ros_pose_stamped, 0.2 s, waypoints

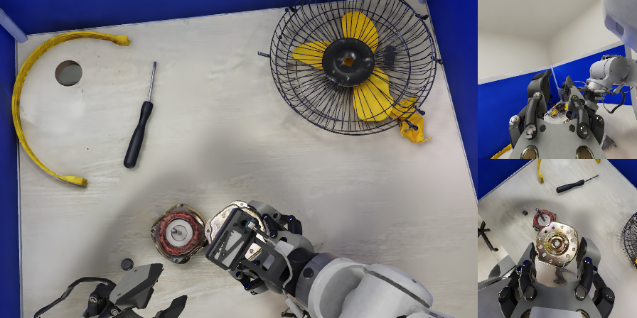R 267 65 152, 45 58 -68, 79 -61 0, 82. L 206 148 344, 41 -72 56, -74 -62 -26, 25. Camera 238 70 908, 18 -2 -98, -10 -100 0
right_pose: {position: {x: 0.2674, y: 0.0654, z: 0.1520}, orientation: {x: -0.823, y: -0.403, z: -0.358, w: 0.176}}
right_gripper: {position: 0.0816}
left_pose: {position: {x: 0.2065, y: 0.1477, z: 0.3444}, orientation: {x: 0.365, y: -0.296, z: 0.824, w: 0.317}}
left_gripper: {position: 0.0248}

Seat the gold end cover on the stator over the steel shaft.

right_pose: {position: {x: 0.2757, y: 0.1231, z: 0.1546}, orientation: {x: -0.825, y: -0.400, z: -0.357, w: 0.182}}
right_gripper: {position: 0.0560}
left_pose: {position: {x: 0.2066, y: 0.1477, z: 0.3439}, orientation: {x: 0.362, y: -0.292, z: 0.824, w: 0.322}}
left_gripper: {position: 0.0256}
